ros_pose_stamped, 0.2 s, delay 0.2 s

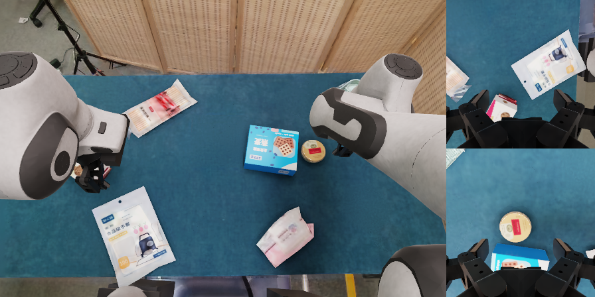R 500 -302 158, 2 2 -100, -100 -6 -2, 85. L 329 259 307, -2 0 -100, -100 0 2, 85. Camera 140 -8 904, 38 3 -92, 7 -100 0
right_pose: {position: {x: 0.4997, y: -0.3025, z: 0.1580}, orientation: {x: -0.730, y: 0.684, z: 0.002, w: 0.013}}
right_gripper: {position: 0.0848}
left_pose: {position: {x: 0.3285, y: 0.2587, z: 0.3071}, orientation: {x: 0.706, y: -0.708, z: -0.007, w: 0.007}}
left_gripper: {position: 0.0850}

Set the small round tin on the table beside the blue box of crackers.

right_pose: {position: {x: 0.4943, y: -0.3044, z: 0.1564}, orientation: {x: -0.733, y: 0.680, z: 0.002, w: 0.000}}
right_gripper: {position: 0.0850}
